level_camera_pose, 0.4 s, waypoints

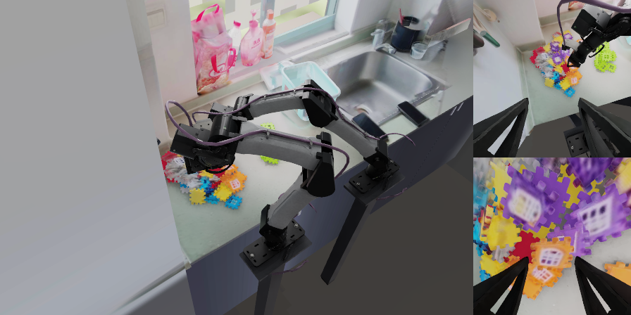R -42 1063 896, -30 94 -17, 16 22 96, 67. L -78 796 674, -19 79 58, 95 0 31, 72. Camera 1093, 1 76 65, 100 -1 0
R490766474470594483516522596067 L480699419481579558595500531072

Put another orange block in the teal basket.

R490766474470594483516522596003
